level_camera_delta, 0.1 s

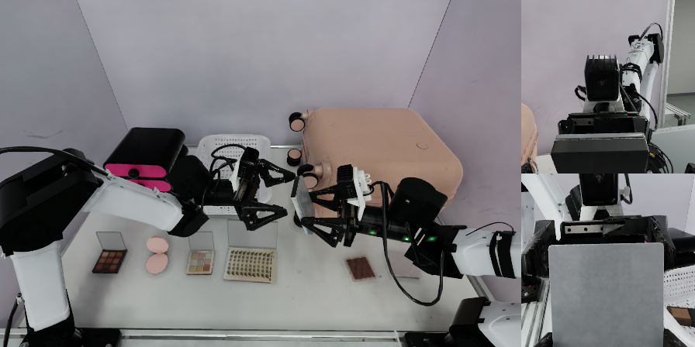R 95 409 351, -97 -1 24, 24 2 97, 62. L 47 371 359, 94 -24 -24, -25 0 -97, 91. Camera 682, 0 67 75, 100 0 0

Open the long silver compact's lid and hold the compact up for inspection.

R492477501505502510489 L500500500500500500501
